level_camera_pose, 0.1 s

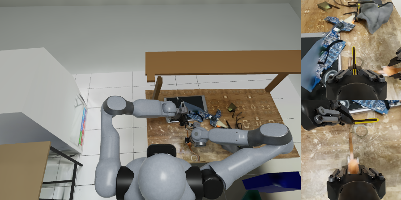R 266 1241 386, 0 98 18, 100 1 -4, 33. L 269 1201 507, 56 83 1, 0 0 -100, 9. Camera 1254, -1 86 51, 100 1 0
R567810346500598518600501496033 L567800377556583501500500400009

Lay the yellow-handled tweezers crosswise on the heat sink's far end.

R566810346500598518600501496000 L568802377556583501501500400000
